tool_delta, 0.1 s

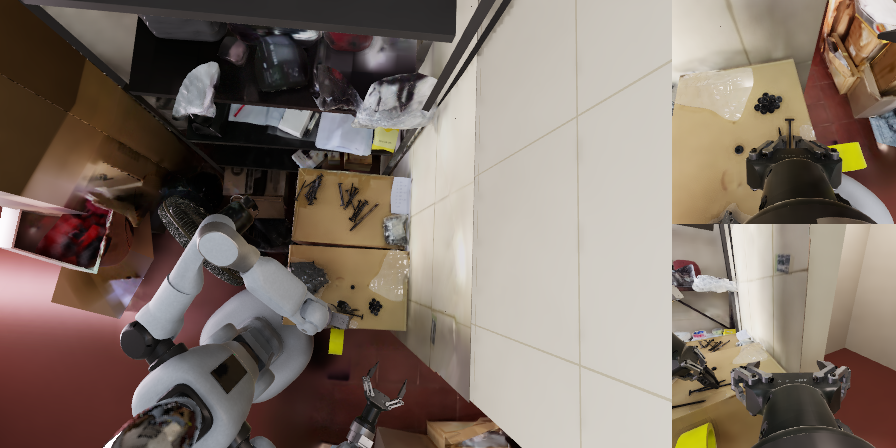R 184 1236 -327, 52 29 81, 84 0 -54, 102. L 60 1353 -168, 44 89 -10, -23 0 -97, 13. Camera 1415, 0 99 12, 100 0 0

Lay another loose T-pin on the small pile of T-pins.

L498501504500500500501
